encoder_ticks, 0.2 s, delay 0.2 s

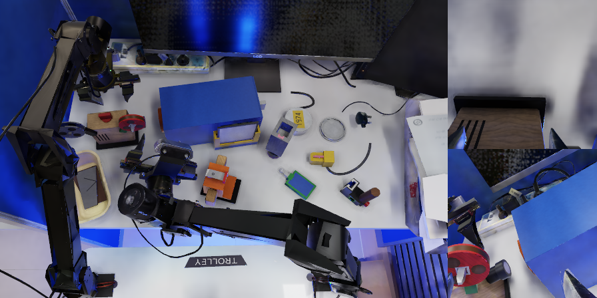R joints 74 117 79 11 69 53, 296 116 166, 98 5 -21, -5 -89 -45, 81. L joints -6 133 130 -86 1 -13, 452 260 90, -2 -1 -100, 14 -99 1, 62. Camera 7 -2 856, 37 -3 -93, -2 -100 3
2885,3381,2946,2171,2829,2656,81,1985,3565,3532,1070,2057,1898,62

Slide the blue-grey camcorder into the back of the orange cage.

2871,3292,2949,1815,2812,2864,76,1969,3473,3525,1084,2027,1886,62
